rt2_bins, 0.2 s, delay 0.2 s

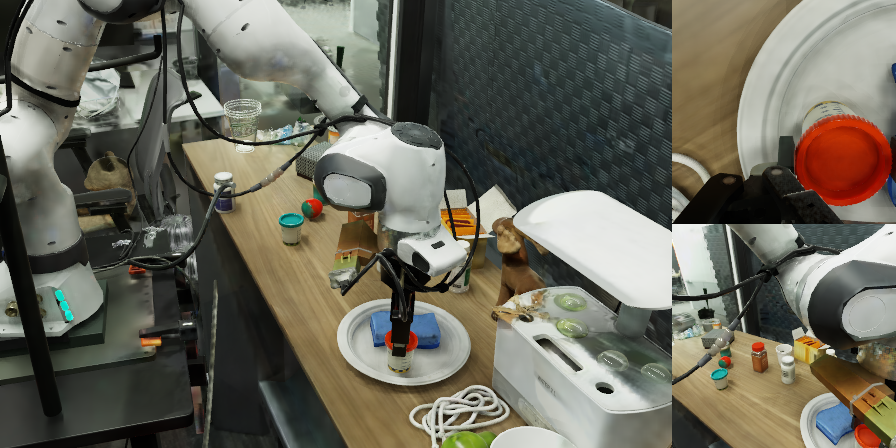R 538 -306 56, -1 0 -100, 36 93 0, 51. Camera 229 -1097 745, 22 84 -50, 97 -24 1

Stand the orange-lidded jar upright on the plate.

0 128 128 128 128 128 128 159
